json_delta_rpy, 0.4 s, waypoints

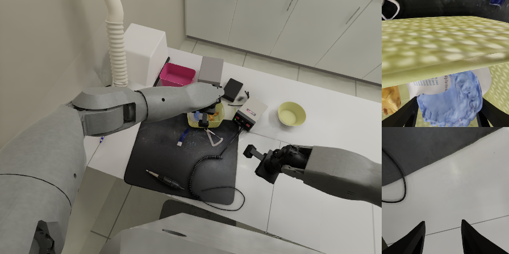R 352 -166 142, 3 9 -100, 93 -38 0, 40. L 605 127 46, 13 25 -96, -19 96 22, 61. Base. Head 14 66. Camera 145 72 878, 40 9 -91, 23 -97 1

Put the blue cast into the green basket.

{"right": {"position": {"x": 0.0, "y": -0.3, "z": -0.1}, "rotation": {"roll": 0.0, "pitch": -0.1, "yaw": 0.0}, "grip": 0.36}, "left": {"position": {"x": -6.3, "y": -3.1, "z": 5.4}, "rotation": {"roll": 0.2, "pitch": 0.3, "yaw": -0.4}, "grip": 0.85}}
